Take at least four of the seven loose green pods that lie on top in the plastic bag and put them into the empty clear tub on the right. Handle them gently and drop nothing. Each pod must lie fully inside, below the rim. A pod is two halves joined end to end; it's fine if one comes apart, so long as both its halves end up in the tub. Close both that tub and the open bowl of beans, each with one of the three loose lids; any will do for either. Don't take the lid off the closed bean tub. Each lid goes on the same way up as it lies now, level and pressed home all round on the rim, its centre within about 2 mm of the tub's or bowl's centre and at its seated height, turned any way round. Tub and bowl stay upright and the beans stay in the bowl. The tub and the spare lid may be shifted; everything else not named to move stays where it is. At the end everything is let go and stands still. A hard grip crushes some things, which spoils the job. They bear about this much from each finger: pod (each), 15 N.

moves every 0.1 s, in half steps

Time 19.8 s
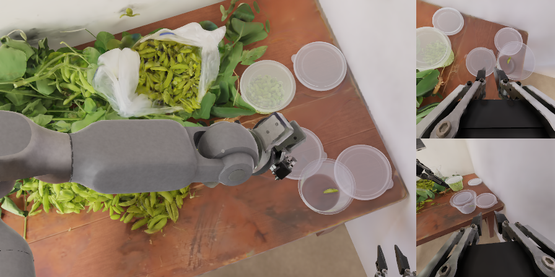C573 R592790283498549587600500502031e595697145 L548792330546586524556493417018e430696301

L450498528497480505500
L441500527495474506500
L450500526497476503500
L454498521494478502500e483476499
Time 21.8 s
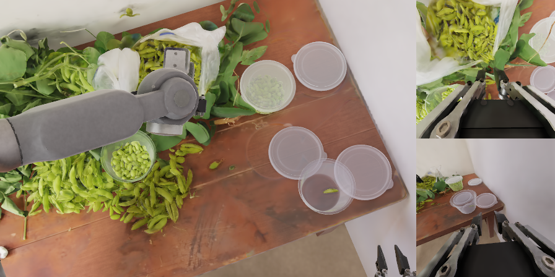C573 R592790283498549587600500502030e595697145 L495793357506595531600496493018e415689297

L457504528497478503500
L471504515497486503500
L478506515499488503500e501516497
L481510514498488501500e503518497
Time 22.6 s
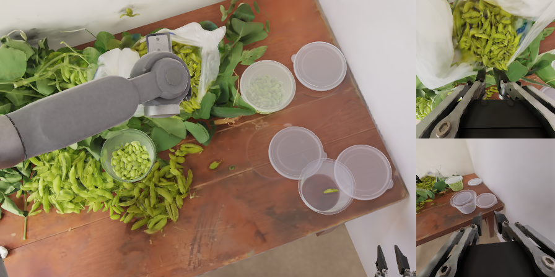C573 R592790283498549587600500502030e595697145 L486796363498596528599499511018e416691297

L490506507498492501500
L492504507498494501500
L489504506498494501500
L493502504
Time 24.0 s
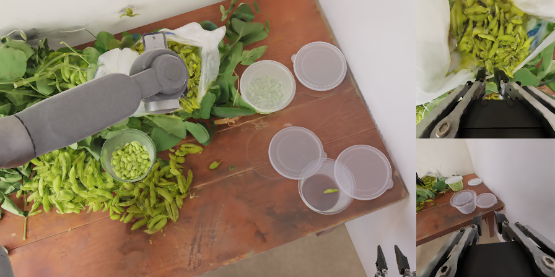C573 R592790283498549587600500502030e595697145 L484803366496596527599499516018e419695297

L497518503
L499514503
L499514503
L499514503
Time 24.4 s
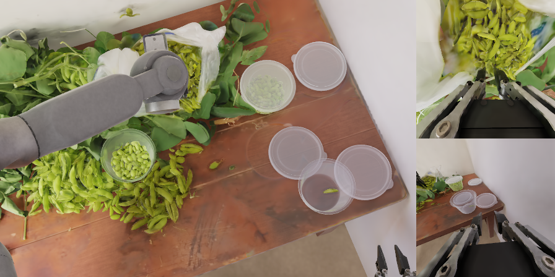C573 R592790283498549587600500502030e595697145 L484806367496596527599499516018e420696297

L497514503
L499510503
L498506501501500502495
L500504500501500502495e501510496
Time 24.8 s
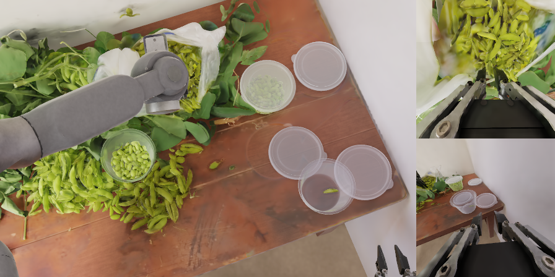C573 R592790283498549587600500502030e595697145 L483807367496596527599500516016e420697297

L499502498500500500493e499510496
L499502498499500498494
hold
hold
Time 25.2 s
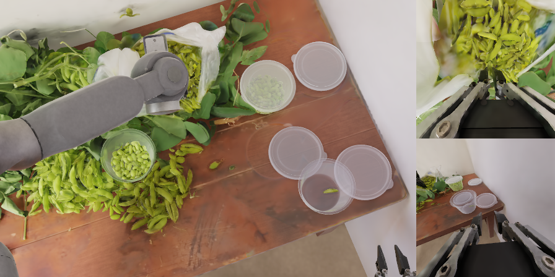C573 R592790283498549587600500502030e595697145 L483807367496596527599500516011e420698297

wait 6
L502492499
L501484497
L502458493
L503436491
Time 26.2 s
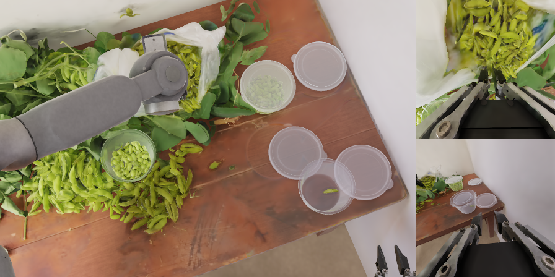C573 R592790283498549587600500502030e595697145 L483803365496596526599500516011e418696296

L520438477504508499500
L534452460506516498500
L536466453506516498500e477502486
L546478458506518498500e489512491
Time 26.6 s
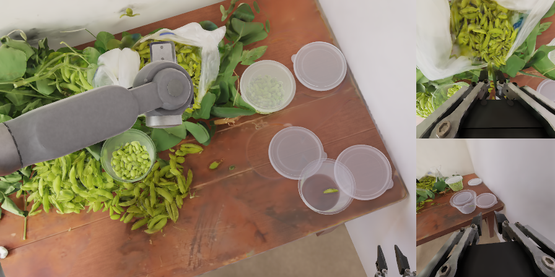C573 R592790283498549587600500502030e595697145 L489794358499595530600499506011e414693295

L561486460505522496500
L565490459505524496500
L542494472503514497500
L543496476506514498500
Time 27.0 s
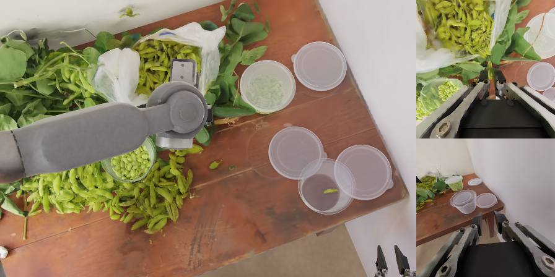C573 R592790283498549587600500502030e595697145 L499792352506594533600497493011e414695295

L556496478508520498500
L573498466505526496500e518522503
L542500480504516499500e510520499
L544498480503514497500
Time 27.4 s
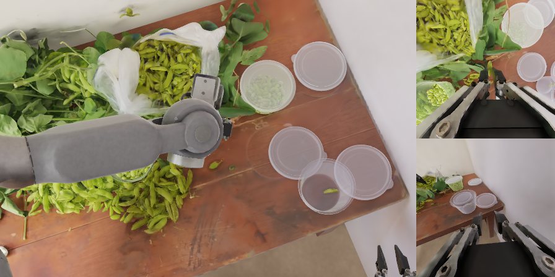C573 R592790283498549587600500502030e595697145 L510792347512593536598496479011e417698296

L557494480507518496500
L570496470507524496500
L543500478504516499500
L541500479504514499500
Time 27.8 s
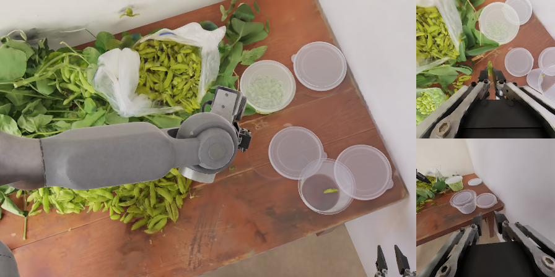C573 R592790283498549587600500502030e595697145 L521791342519591538594495466011e421698297

L556498478506520498500
L569498468505524496500
L540498481504514499500e518514503
L540500481504514499500e518514503
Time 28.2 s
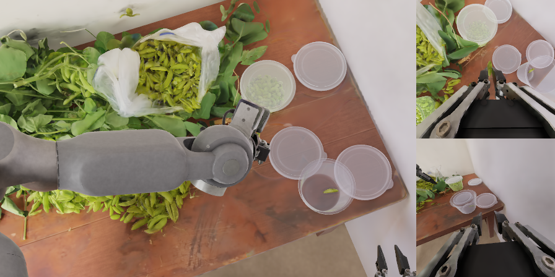C573 R592790283498549587600500502030e595697145 L532791337525589538588495453011e426700299

L559496479508520498500
L571496471507524496500
L540500481504514499500
L537500484504514499500
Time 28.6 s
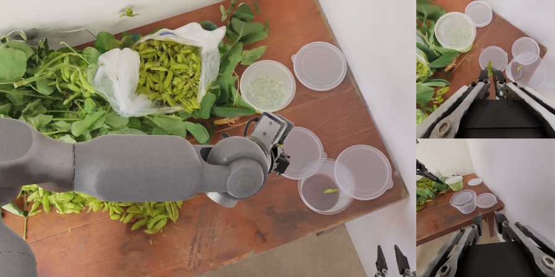C573 R592790283498549587600500502030e595697145 L543790333532587537581495442011e431701300

L554498479506520498500
L567498473508522498500
L540500487506512498500
L536504487504514499500
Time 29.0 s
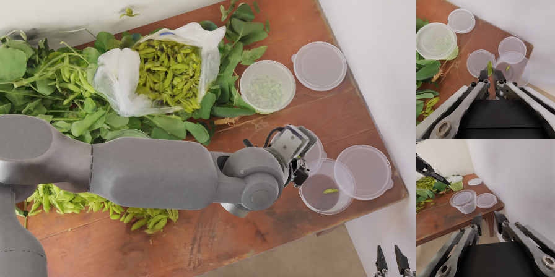C573 R592790283498549587600500502030e595697145 L554790328539585536572496431011e437701302

L551504482506520498500
L559504475506522498500
L536504489506512498500
L525506494504510499500
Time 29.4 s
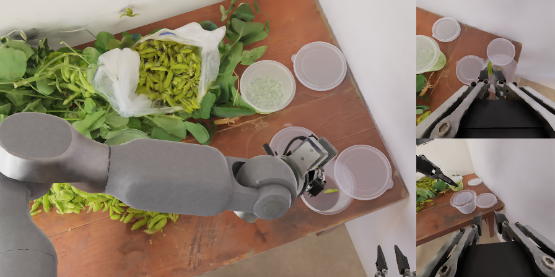C573 R592790283498549587600500502030e595697145 L563790323545583533563497422011e443702303

L529508491504510499500
L529508491504510499500
L522508491504508499500
L516506497504506499500
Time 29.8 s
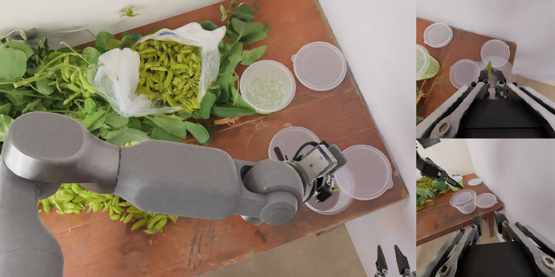C573 R592790283498549587600500502030e595697145 L568792321548582532557499418011e446702303

L515506495
L510504499502504499500
L510504499
L509504501503504501500
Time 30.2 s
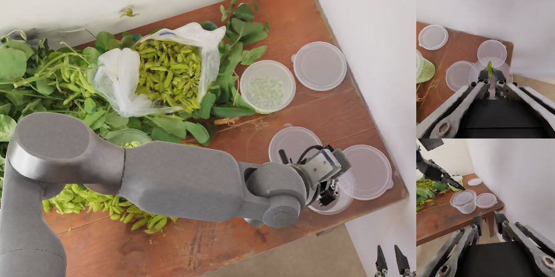C573 R592790283498549587600500502030e595697145 L571793319549581531554499416011e448702303

L513502500
L509502501502502499500
L505500503
L501502504
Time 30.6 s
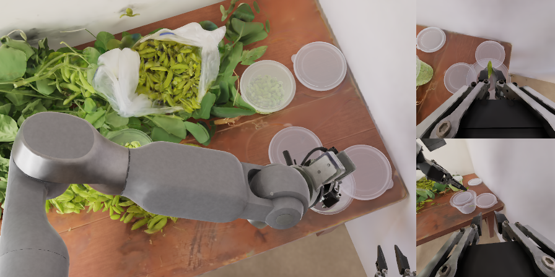C573 R592790283498549587600500502030e595697145 L572793319550581531553499415011e449703303

L499500504
L499500504
L501500504
L501500504
L499500504
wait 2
L501530502
L500560500
L496552495
L497550497e500542481
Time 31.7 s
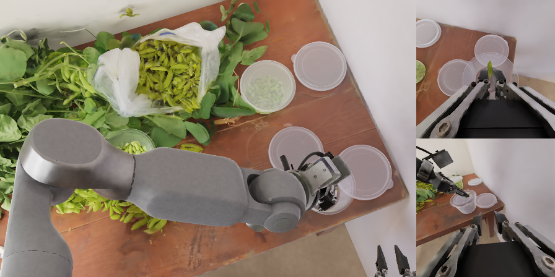C573 R592790283498549587600500502030e595697145 L572802319550581531553500415011e451707301

L502560499e500556475
L496552495
L496530499
L503520501
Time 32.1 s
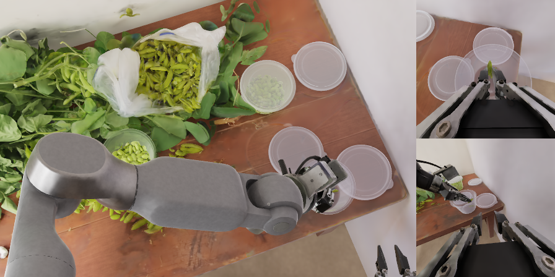C573 R592790283498549587600500502030e595697145 L572810319550581531553500415011e451713298

L501518497
L499512498e494520489
L500504500500500500508e493518490
L499502498498500501508
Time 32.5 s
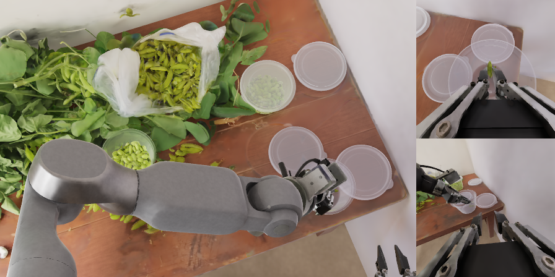C573 R592790283498549587600500502030e595697145 L572812319550581531553500415014e451716297

L500498500500500500507
hold
hold
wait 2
L500462500
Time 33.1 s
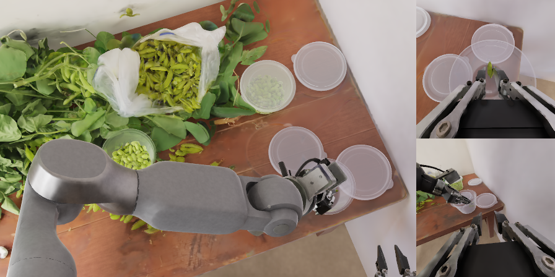C573 R592790283498549587600500502030e595697145 L572811319549581531553500415019e450715297

L500424500
L500400506499500498500
L492402509499498498500
L474428525498490501500
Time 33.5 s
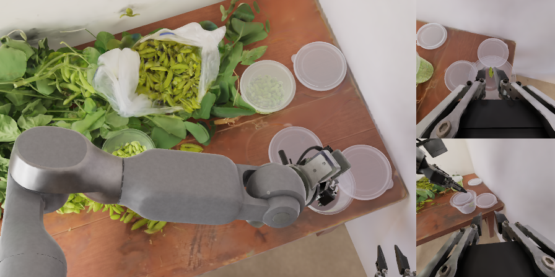C573 R592790283498549587600500502030e595697145 L570794321549582532556499417019e445709300

L462450533496486499500
L452460540496486499500
L448472542496484501500e465460509
L448482542496482501500e469460510
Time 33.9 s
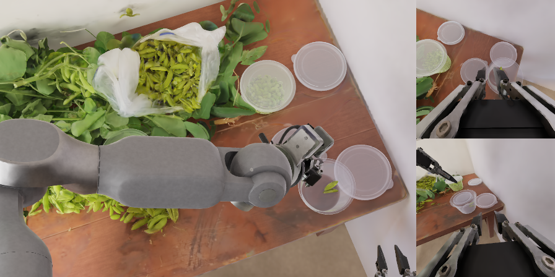C573 R592790283498549587600500502030e595697145 L560787329545583534565496424019e438704301

L442488543497484503500
L462494527496490501500
L467496527498490501500
L454502533496486501500e477476501
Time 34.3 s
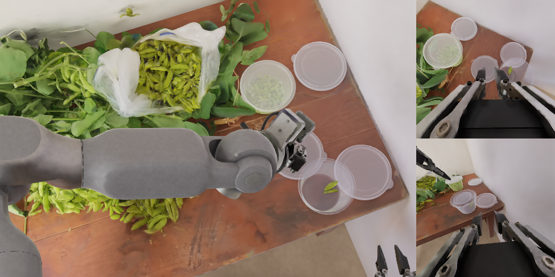C573 R592790283498549587600500502030e595697145 L551786335541584535572494431019e433701301

L439504545494480502500e471470501
L462502531498488501500
L462502531498490501500
L450504535494486502500
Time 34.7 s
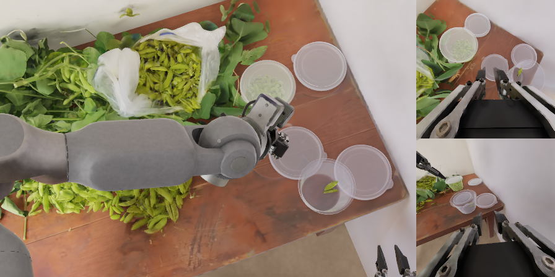C573 R592790283498549587600500502030e595697145 L542787341537586537579493438019e428697300

L437504547494480502500
L463500530498488501500e488478502
L463502530498488501500e490474503
L451504537495486504500
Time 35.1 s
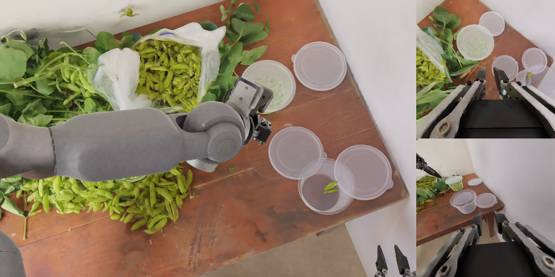C573 R592790283498549587600500502030e595697145 L533787348532587537585491447019e424694300

L437506547495482504500
L460502532498488501500
L462502531498488501500
L451504537494484502500
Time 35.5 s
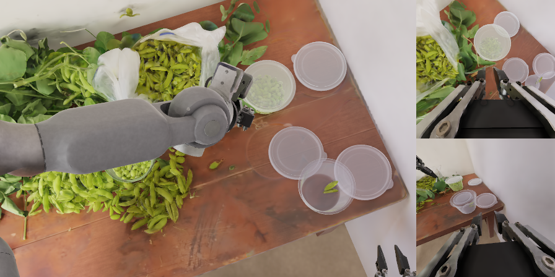C573 R592790283498549587600500502030e595697145 L523788354528588538589491456019e421693299

L438504549494480502500e484482497
L460500534498488501500e492478500
L460502532498490501500
L450506535494486502500
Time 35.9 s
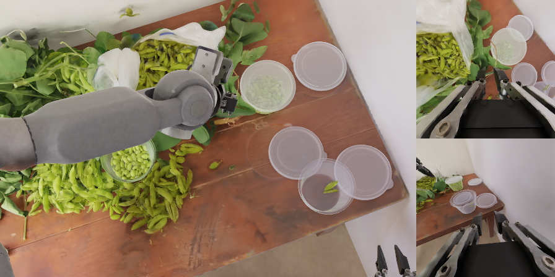C573 R592790283498549587600500502030e595697145 L514789361523590537593490465019e419690298

L436506550494480502500
L441508552496480501500
L447514550496482501500
L454516542496486501500
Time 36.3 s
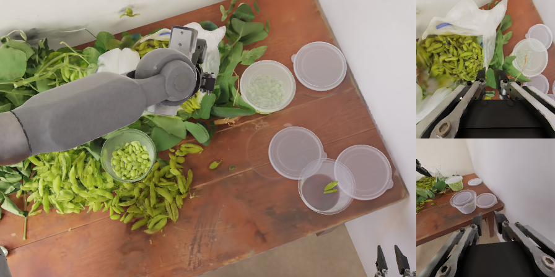C573 R592790283498549587600500502030e595697145 L503791371518591537597490478019e418690298

L471512528498492501500e506488506
L482514522498494501500e513486508
L484514524498494501500
L483514524498494501500
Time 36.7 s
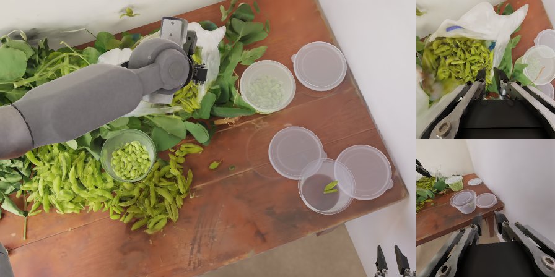C573 R592790283498549587600500502030e595697145 L499794376516592537598490483019e419689299

L486514517
L491514511498496501500
L492512509e513490507
L494508508e513486508
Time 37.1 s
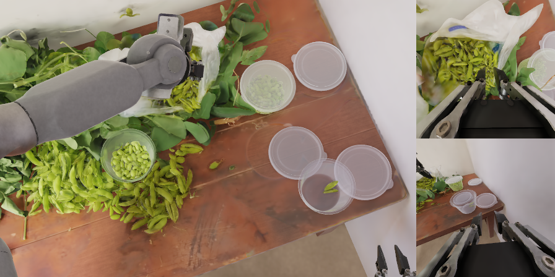C573 R592790283498549587600500502030e595697145 L497796378515592536598490485019e421689300

L491504511501498502500
L492504513
L493506511498498501500
L495506506
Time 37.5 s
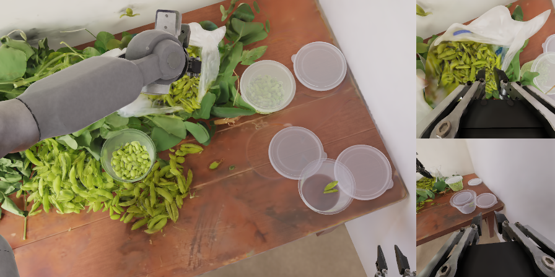C573 R592790283498549587600500502030e595697145 L496797380514592536599490486019e422688300

L499504503
Le505490503
Le503490503
hold
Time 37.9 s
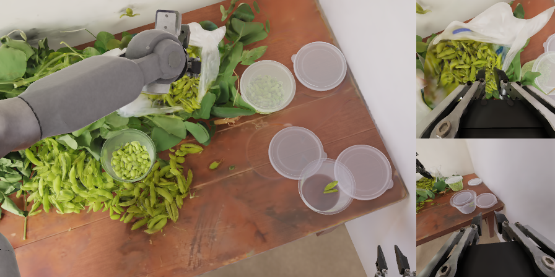C573 R592790283498549587600500502030e595697145 L496797380514592535599490487019e423688301

hold
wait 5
L501516504
L503530510
L500534508
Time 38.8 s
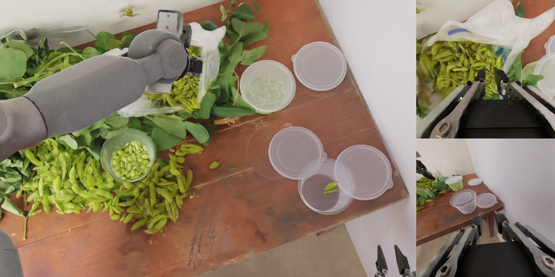C573 R592790283498549587600500502030e595697145 L497800381514592536599490486019e425689301

L497520505
L499516504
L502518506
L501518504
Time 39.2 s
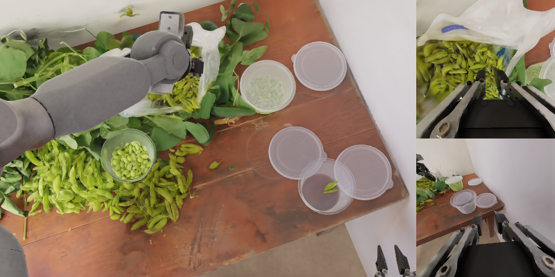C573 R592790283498549587600500502030e595697145 L497804383514592536599490486019e427691302

L497516503
L499514503
L501514502
L501514502
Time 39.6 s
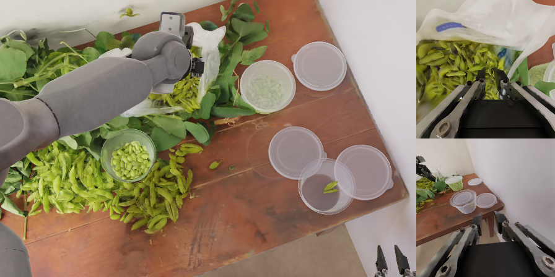C573 R592790283498549587600500502030e595697145 L497806384514592536599490487019e429692302

L499512503
L498508501500500500495
L497504499500500500495
L499504496500500500492e503492503
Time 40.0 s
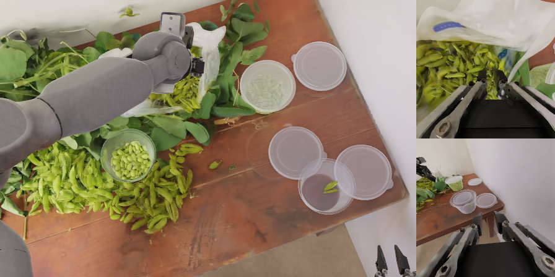C573 R592790283498549587600500502030e595697145 L497807384514592536599490487014e429693302

L499504496500500500494e503492503
L499504496
L501502497
hold
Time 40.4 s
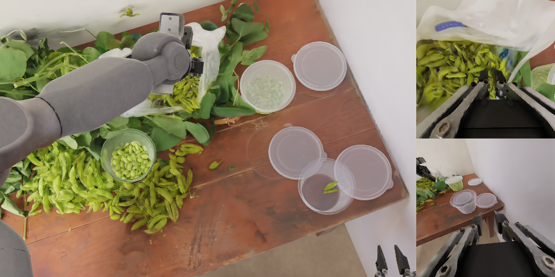C573 R592790283498549587600500502030e595697145 L497807384514592536599490487011e430692302

hold
hold
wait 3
L501494496
L499486496
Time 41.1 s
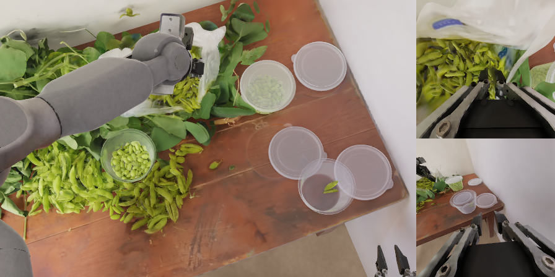C573 R592790283498549587600500502030e595697145 L498807383515592536599490486011e429691302

L497460490
L490434488
L513422469504506499500
L536422447503512497500
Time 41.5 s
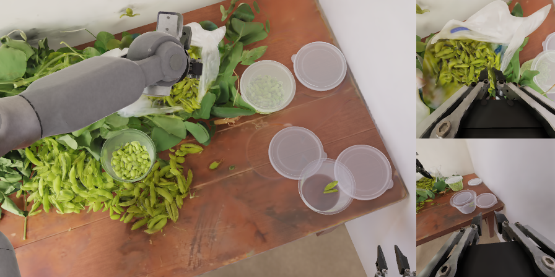C573 R592790283498549587600500502030e595697145 L498796377515592535598490484011e423685301

L553446441503514497500
L556464451505514496500
L552476452503516497500
L531482471504510499500
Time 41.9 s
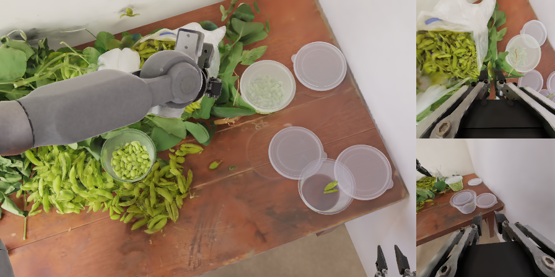C573 R592790283498549587600500502030e595697145 L508790366521591535596488474011e421682301

L533486477504508499500
L545488469504512499500
L557488461505516496500
L538490473503510497500
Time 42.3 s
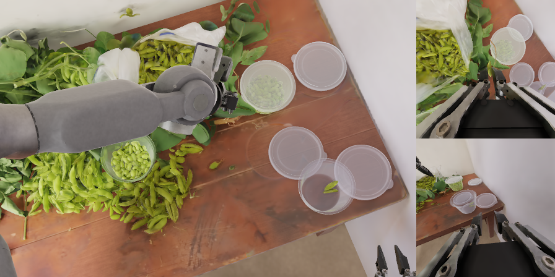C573 R592790283498549587600500502030e595697145 L517788359525590535593487466011e422682301

L538494473504508499500
L548494466504512499500
L559494454503516497500e511520503
L536494474503510497500e504520499
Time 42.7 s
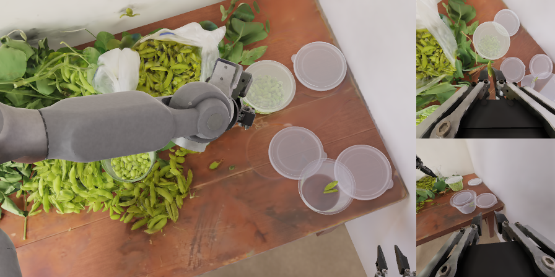C573 R592790283498549587600500502030e595697145 L526788351529589534590487458011e425683302

L539494471503510497500
L551490467503512497500
L560492456503514497500
L536492476504510499500
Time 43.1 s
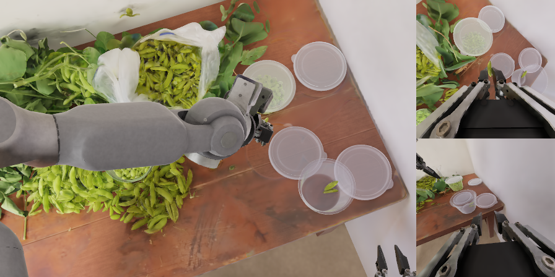C573 R592790283498549587600500502030e595697145 L536787343534588532585486450011e428686303

L538492475503510497500e510522499
L547492468503512497500e515528500
L560494456503514497500
L540492475503510497500
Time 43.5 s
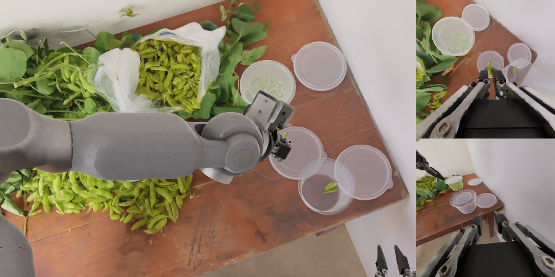C573 R592790283498549587600500502030e595697145 L545787336538587530580485442011e432689304

L538492475503508497500
L547494470506512498500
L560494456503516497500e528528502
L536496474501508497500e513528496
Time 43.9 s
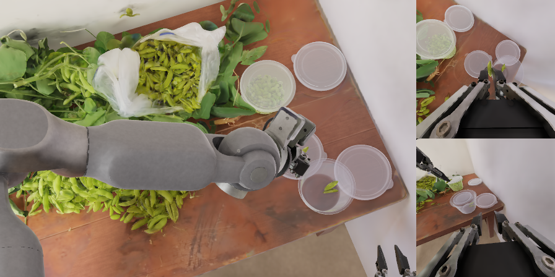C573 R592790283498549587600500502030e595697145 L554786328542586528575485435011e437692304

L536500476503508497500
L549504468505512496500
L554508460503514497500
L535508477501508497500
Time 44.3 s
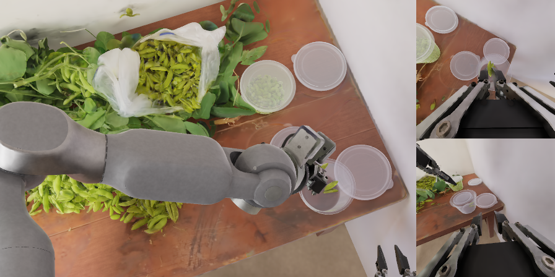C573 R592790283498549587600500502030e595697145 L564788320546585526568484429011e443696304

L525512488504506499500e513530494
L522516491504506499500e512536490
L524514484501506497500
L519510494
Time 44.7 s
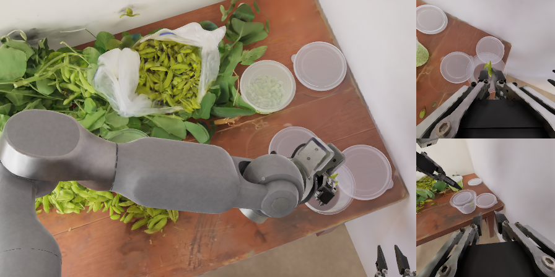C573 R592790283498549587600500502030e595697145 L568791316548584524564485425011e445701303

L513510496502502499500
L510508499
L508504504502502499500
L509504503e500516494
